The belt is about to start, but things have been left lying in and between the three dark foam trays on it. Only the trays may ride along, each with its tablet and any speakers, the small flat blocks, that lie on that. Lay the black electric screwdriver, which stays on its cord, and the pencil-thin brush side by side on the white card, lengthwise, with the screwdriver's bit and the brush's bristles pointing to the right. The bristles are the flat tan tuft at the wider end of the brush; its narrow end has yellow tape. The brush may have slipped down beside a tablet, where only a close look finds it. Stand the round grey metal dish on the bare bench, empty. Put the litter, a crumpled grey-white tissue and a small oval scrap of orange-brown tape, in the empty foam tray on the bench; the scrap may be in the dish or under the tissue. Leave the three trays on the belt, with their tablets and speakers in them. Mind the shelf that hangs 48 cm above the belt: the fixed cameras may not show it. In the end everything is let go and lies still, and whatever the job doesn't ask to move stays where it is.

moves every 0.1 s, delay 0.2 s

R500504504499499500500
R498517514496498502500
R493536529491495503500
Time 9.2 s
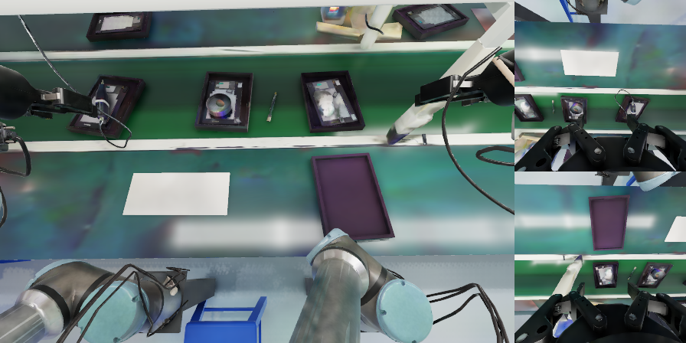C565 R585592327497588547400498498087 L401594324499590544400501497088

R483561547485493504500
R467588562480490504500
R448613571476487502500
R453595557480489501500
R436610554479488498500
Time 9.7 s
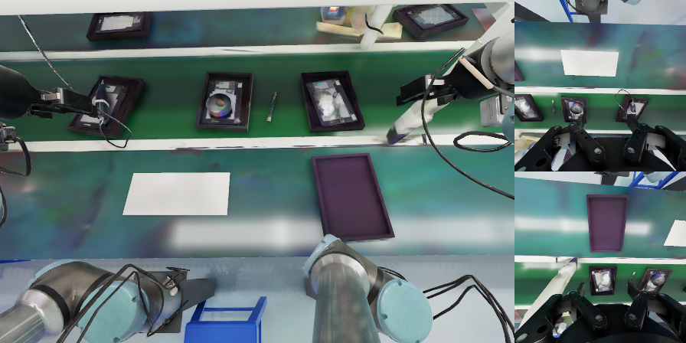C565 R581605337492593537400494493087 L401594324499590544400501497088

R449581536485492498500
R433598534483490495500
R421610528483489493500
R434590520486491494500
R428595513486490492500
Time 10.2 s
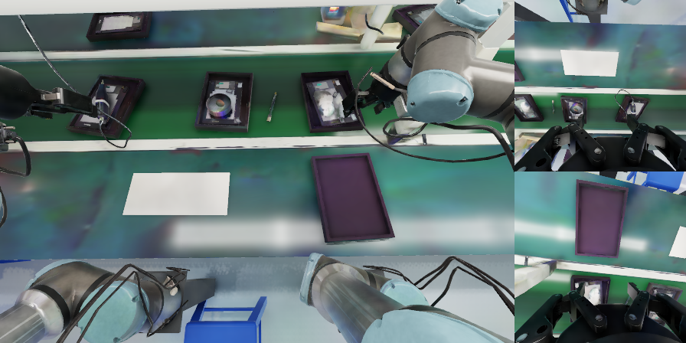C565 R564634352491598517402494483087 L401594324499590544400501497088

R432588506488491492500
R442574501491492493500
R458553499494495495500
R474533498496497497500
R486518499498498498500
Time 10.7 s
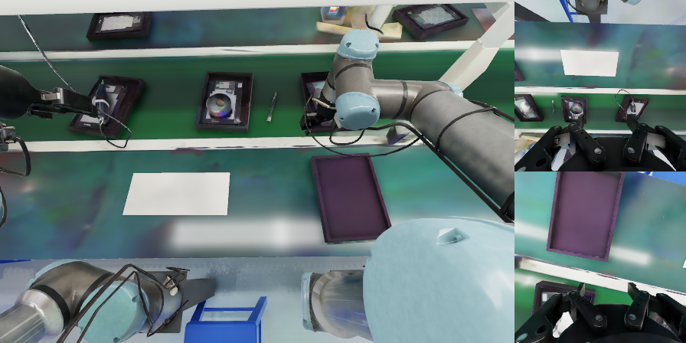C565 R544662356498600503403498474087 L401594324499590544400501497088

R493509499
R497504499
R499502500
hold
hold
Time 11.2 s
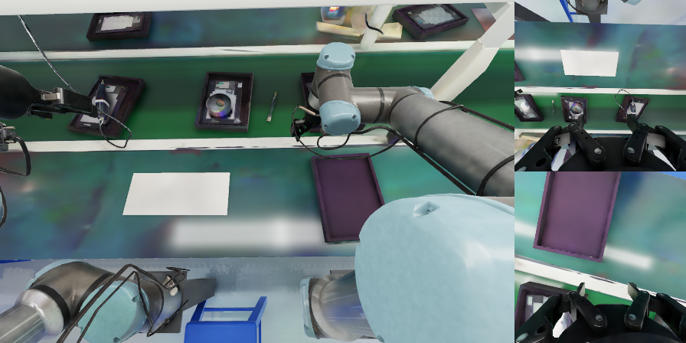C565 R539668356500600500404500472087 L401594324499590544400501497088

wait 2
R498499503
R494497512
R486494526500499500500
R476491542500498500500
R464489557500496500500
R451488571500495500500
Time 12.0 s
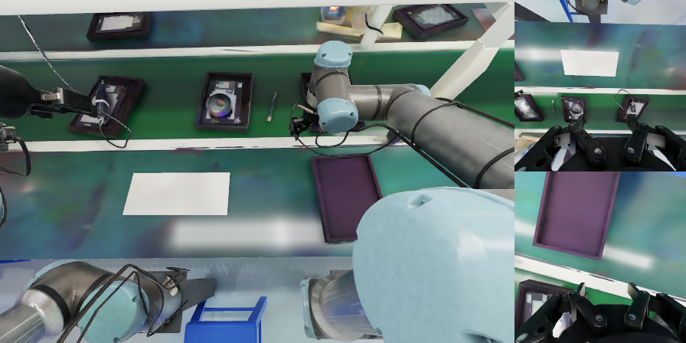C565 R537668358500600500404500472087 L401594324499590544400501497088

R438489581500494500500
R425492587500493500500
R413496588500493500500
R402501586500493500500
R422503564500494500500
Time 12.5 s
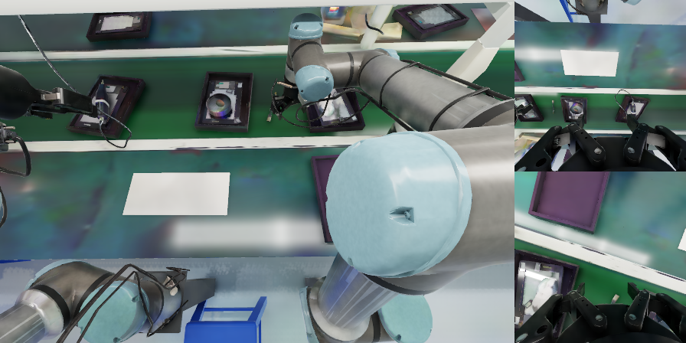C565 R522664379500600500406500467087 L401594324499590544400501497088

R416507558500494500500
R411511552500494500500
R401515549500494500500
R395519543500493500500
R396522534500493500500
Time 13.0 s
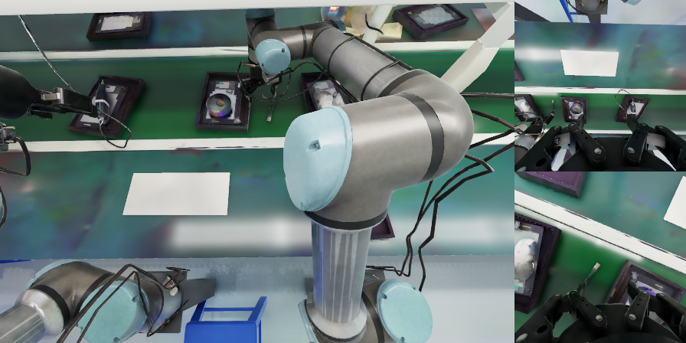C565 R495666400500600500408500460087 L401594324499590544400501497088

R402523525500494500500
R414522516500495500500
R429520510500496500500
R448515505500497500500
R467510502
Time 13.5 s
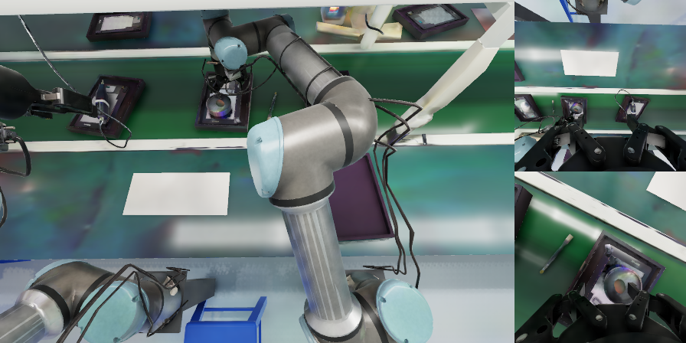C565 R465672409500600500411500454087 L401594324499590544400501497088

R481506501
R490503500
R496501500
R498500500
hold
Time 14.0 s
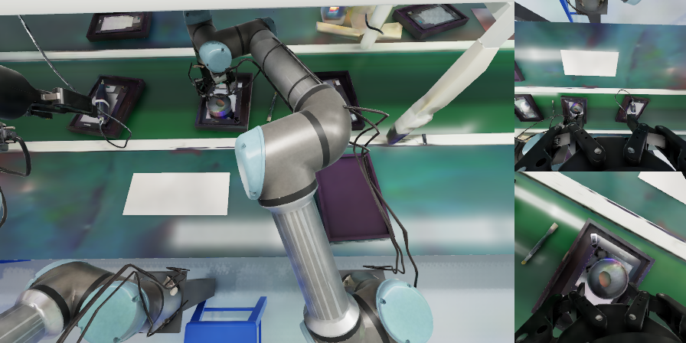C565 R455675410500600500412500452087 L401594324499590544400501497088

hold
hold
R500502500500499500481
R501503499500497500481
R501504499500496500461
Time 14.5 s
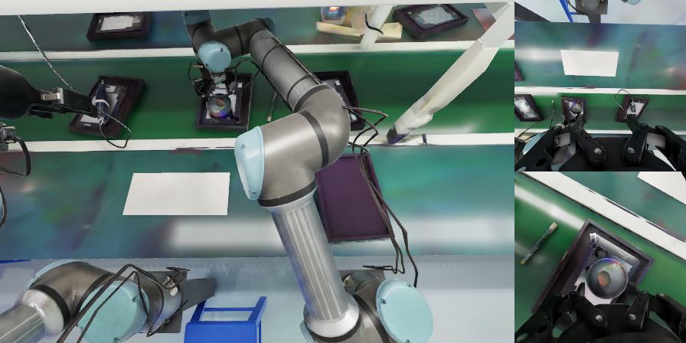C565 R454675410500600500412500452087 L401594324499590544400501497088

R501505498500495500461
R501508498500496500468
R501510498500497500478
R501514499500498500487
R501516499
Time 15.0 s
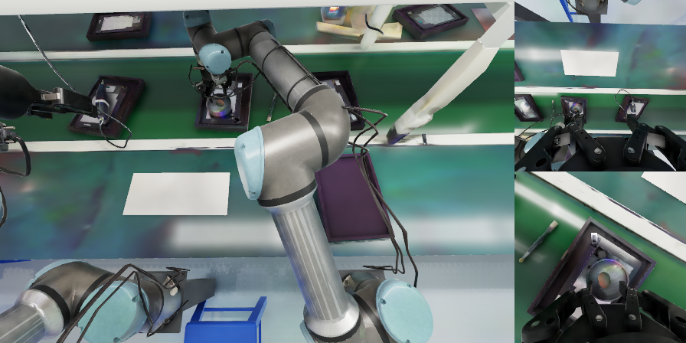C565 R455677410500600500414500449053 L401594324499590544400501497088

R501514500
R501515500
R501514500
R501511500
R501508500
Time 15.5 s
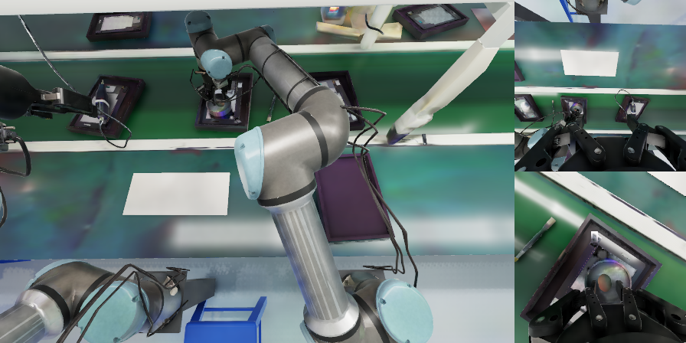C565 R455681409500600500415500448046 L401594324499590544400501497088

R501506500500500500460
R501504500500500500460
R501502500500500500460
hold
R500501500500500500464
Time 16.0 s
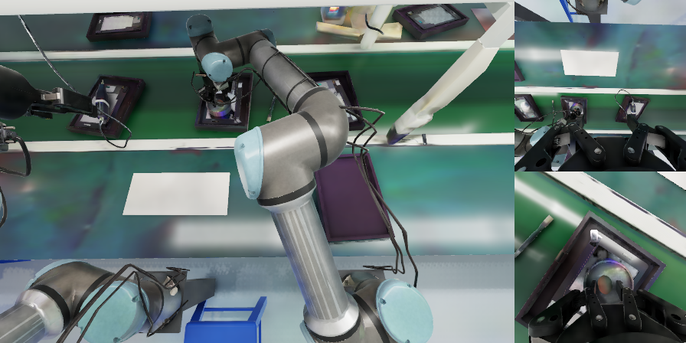C565 R455683409500600500415500448041 L401594324499590544400501497088

R500500499500500500470
R500500499500500500470
R500500499500500500470
hold
hold
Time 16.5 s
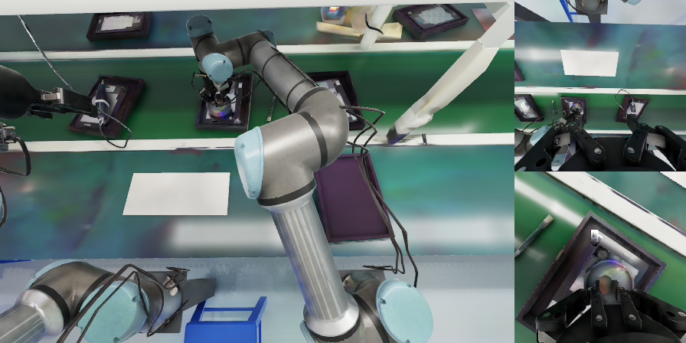C565 R455683410500600500415500448030 L401594324499590544400501497088

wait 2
R500495499
R500490499
R500485499
R500481499
R499477501
R499475501
R499475501
R499474501
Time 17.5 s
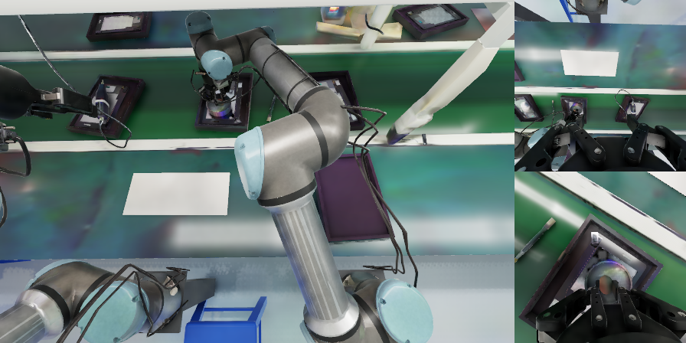C565 R455680409501600500415500448029 L401594324499590544400501497088

R499479501
R500484501
R500489501
R500492500
R500493500
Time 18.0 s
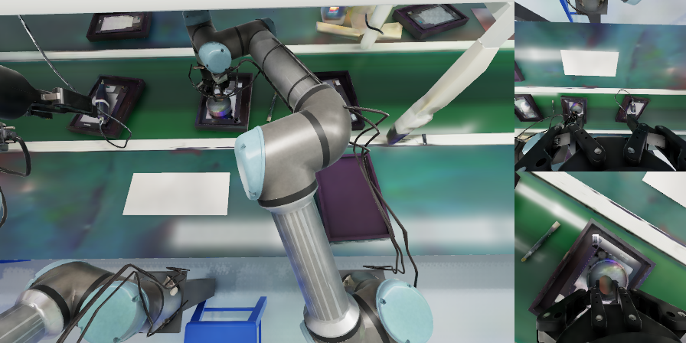C565 R455675409501600500415500448029 L401594324499590544400501497088

R499494500
R499495500
R499497500
R499498501
hold
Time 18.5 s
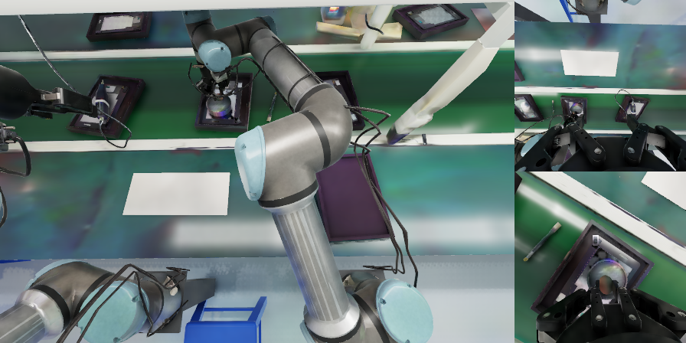C565 R455674409500600500415500448029 L401594324499590544400501497088

hold
hold
R500502500
R501503499
R501503499
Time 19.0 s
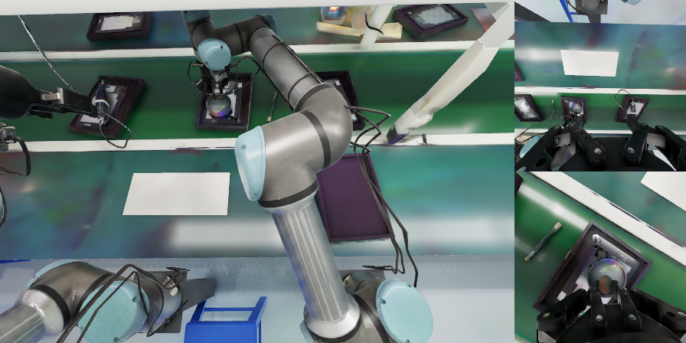C565 R455673409500600500415500448029 L401594324499590544400501497088

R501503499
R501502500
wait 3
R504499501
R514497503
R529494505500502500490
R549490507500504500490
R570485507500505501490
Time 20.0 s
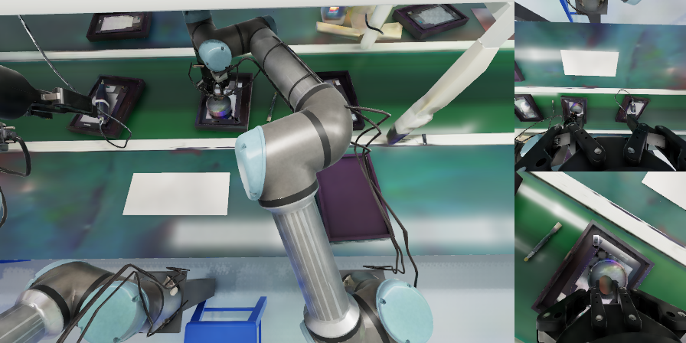C565 R456674409501600500415500448029 L401594324499590544400501497088

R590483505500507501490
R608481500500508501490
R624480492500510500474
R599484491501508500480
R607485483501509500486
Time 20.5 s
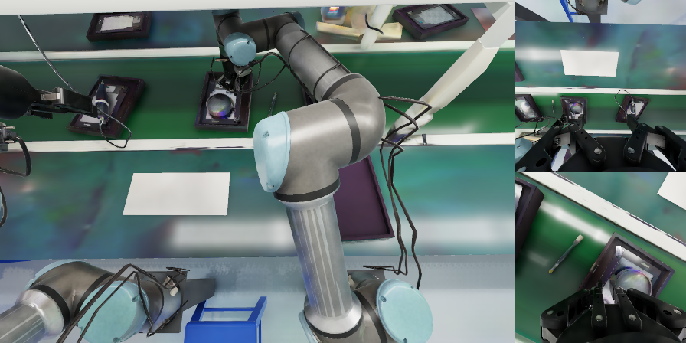C565 R478670412500600499412500453016 L401594324499590544400501497088

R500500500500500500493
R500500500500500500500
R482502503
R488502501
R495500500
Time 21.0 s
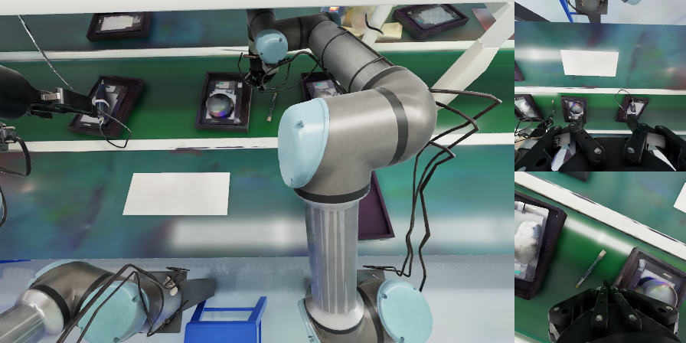C565 R497668411500600500409500458000 L401594324499590544400501497088

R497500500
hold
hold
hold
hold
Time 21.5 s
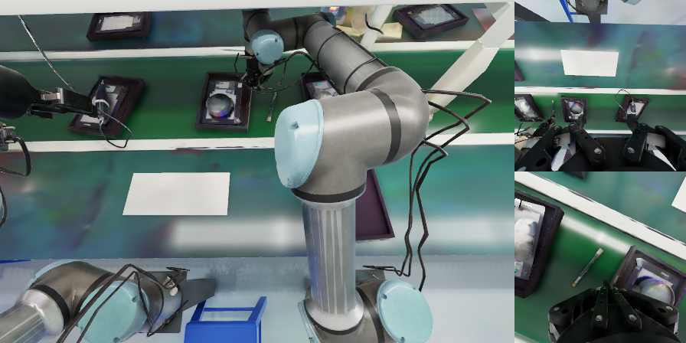C565 R495668411500600499410500457000 L401594324499590544400501497088

hold
R495501500500492500514
R490503500500485500506
R485504501500477500512
R481505501500473500512
R479506501500470500509
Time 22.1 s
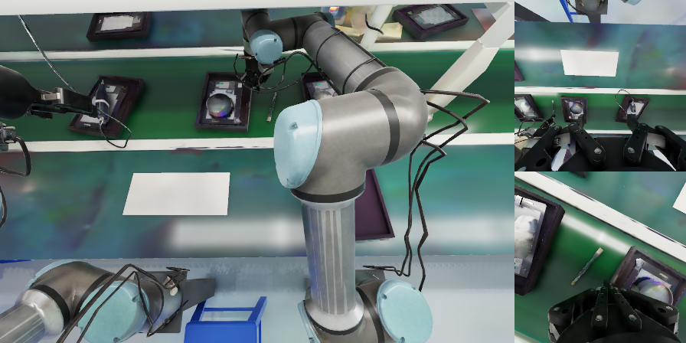C565 R494668411500600500412500453004 L401594324499590544400501497088

R478506501500469500509
R478507501500468500514
R478507501500468500512
R477507501500468500514
R477507501500468500512
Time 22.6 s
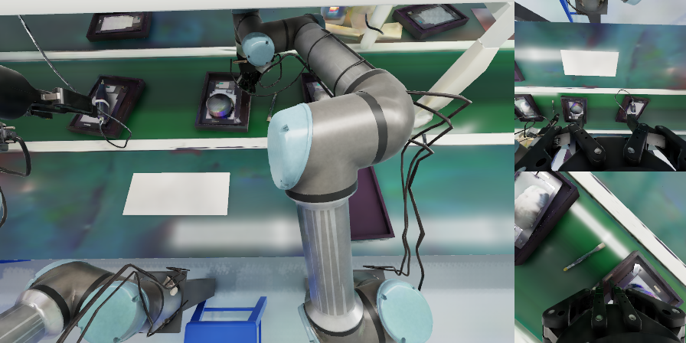C565 R487670411500600500430500428017 L401594324499590544400501497088

R477507501500468500514
R478506501500468500512
R483505501500475500508
R484505501500477500512
R485504500500479500508
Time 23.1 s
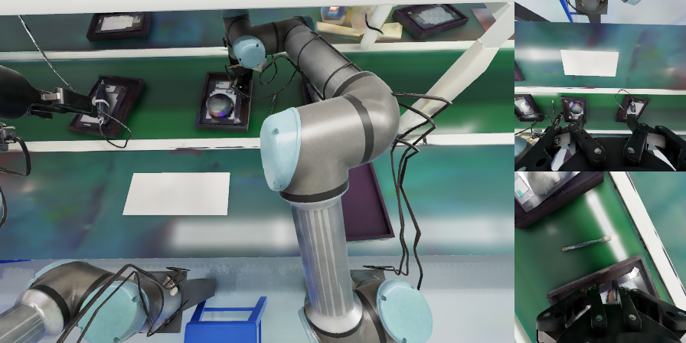C565 R480672411500600500458500409031 L401594324499590544400501497088

R486504500500480500506
R486504500500480500512
R487504500500481500509
R487504501500482500506
R489504501500484500506
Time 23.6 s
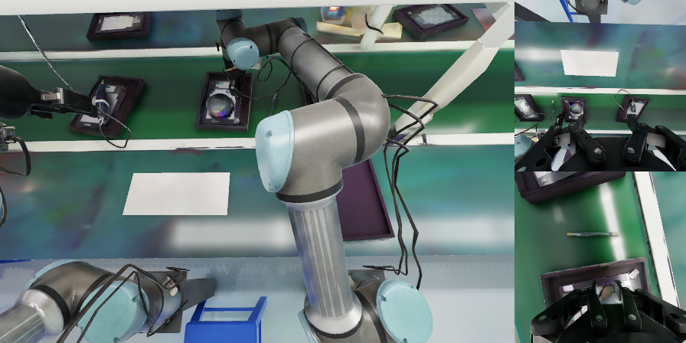C565 R476673411500600500479500402041 L401594324499590544400501497088

R490503501500485500508
R491503500500487500506
R491503500500488500506
R492502500500489500506
R492502500500490500500
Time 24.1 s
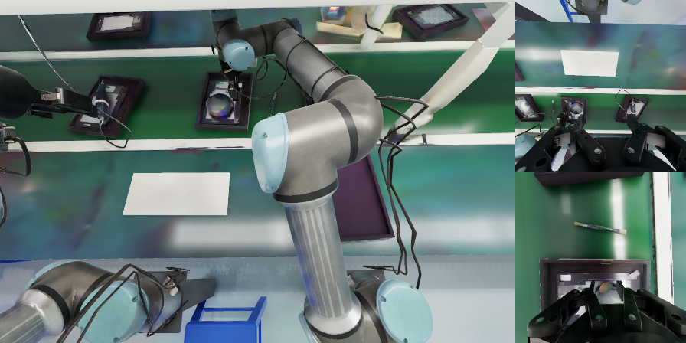C565 R473674411500600500496500400049 L401594324499590544400501497088

R493502500500490500500
R494502500500492500500
R495502500500493500506
R496502501500493500506
R496502501500494500506
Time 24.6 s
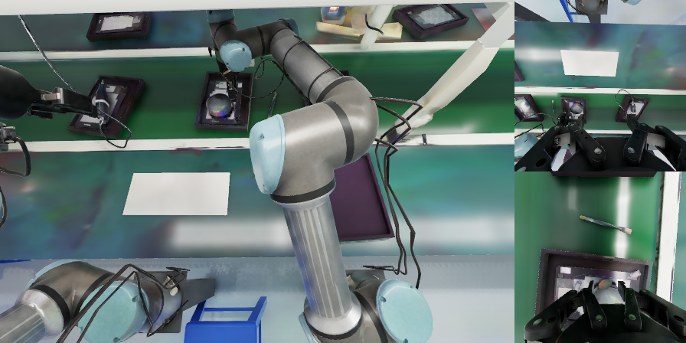C565 R470675411500600500506500400054 L401594324499590544400501497088

R496501501500494500506
R496501500500494500500
R496501500500494500500
R496501500500494500500
R496502500500494500500
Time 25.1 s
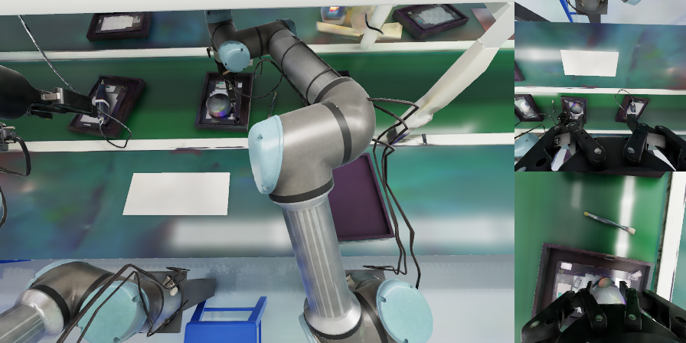C565 R469675411500600500513500401060 L401594324499590544400501497088

R496502500500494500500
R496502500500494500500
R496501500500495500500
R497501500500496500500
R498501500500497500500
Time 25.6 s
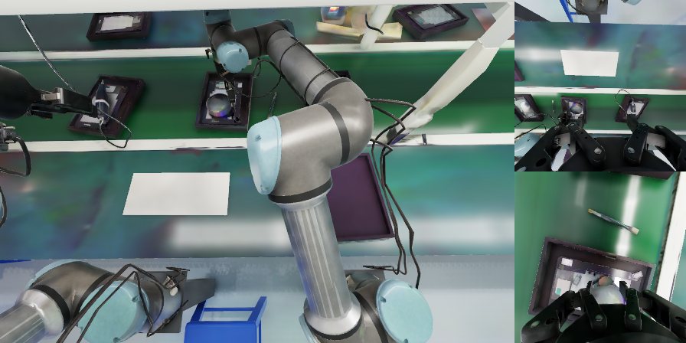C565 R468676411500600500519500402060 L401594324499590544400501497088

hold
hold
hold
hold
hold
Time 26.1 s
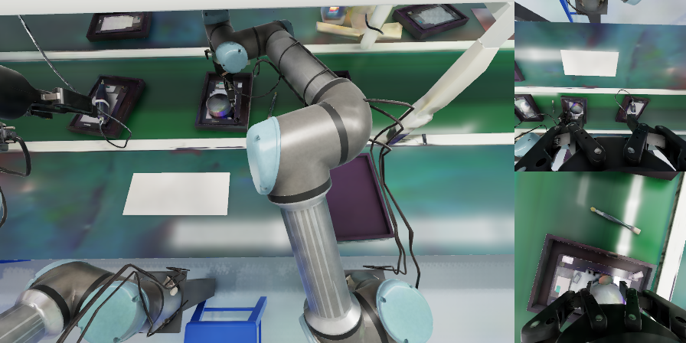C565 R467676411500600500522500402060 L401594324499590544400501497088

R502505500499501506500
R504510499498503513500
R505515498497503516500
R505516499497504517500
R503518499498503513500
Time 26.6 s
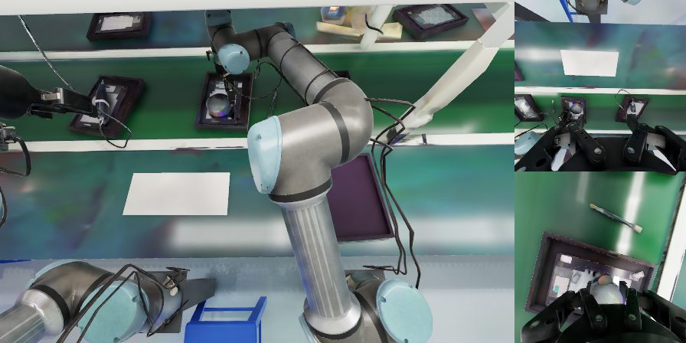C565 R467678411496600499521500402060 L401594324499590544400501497088

R501519499499502509500
R500517499499501505500
R499516500
R500512500
R500510500
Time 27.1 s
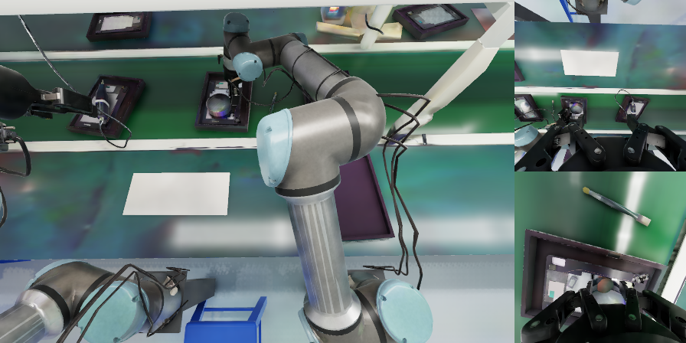C565 R467683410483599497519500402060 L401594324499590544400501497088

R501506500500501500460
R501504500500501500460
R501502500500501500460
hold
R501501500500500500460
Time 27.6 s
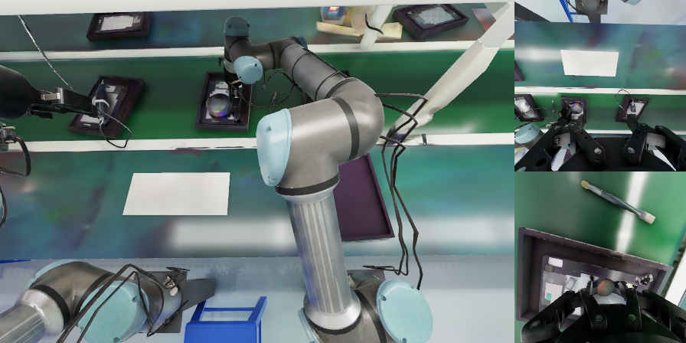C565 R467685410483598496519500402055 L401594324499590544400501497088

R501501500500500500463
R501500500500500500464
R501500500500500500464
R501500500500500500464
hold
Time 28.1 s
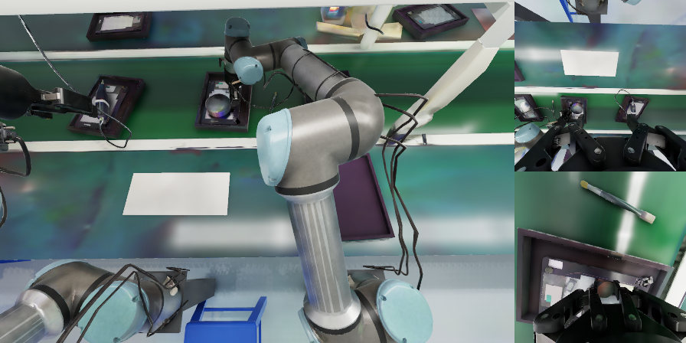C565 R467686410483598497518500402035 L401594324499590544400501497088

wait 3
R501494500
R502488500
R503483500
R504479501
R504475502
R504474502
R504473502
R504473502
R503478502
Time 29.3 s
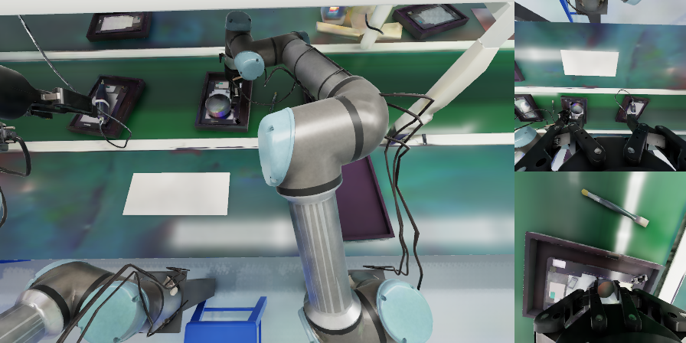C565 R468681410483598496518499402035 L401594324499590544400501497088

R502484502
R501489501
R501492501
R500494501
R500495501
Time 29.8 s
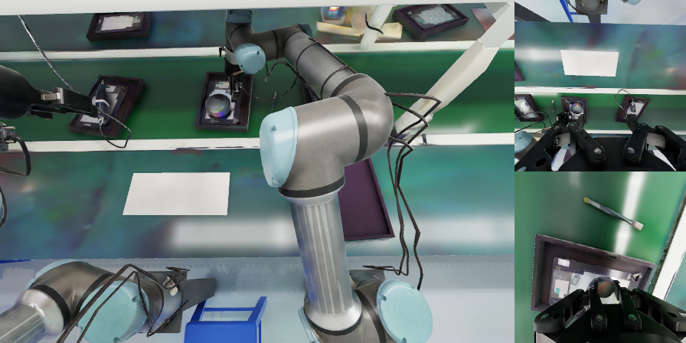C565 R469676410483598496518499402035 L401594324499590544400501497088

R500497501
hold
hold
hold
hold
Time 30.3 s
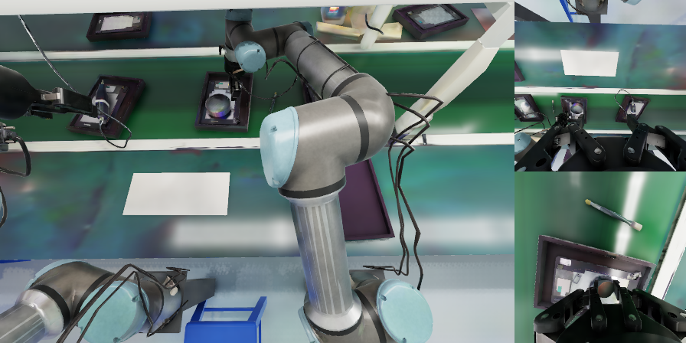C565 R469675411483598497518500402035 L401594324499590544400501497088

hold
R504500500
R517498500500503499490
R537495499500507499490
R561491496500511498490
R585488491499516497490
R607486484499520496490
R625485473499524496490
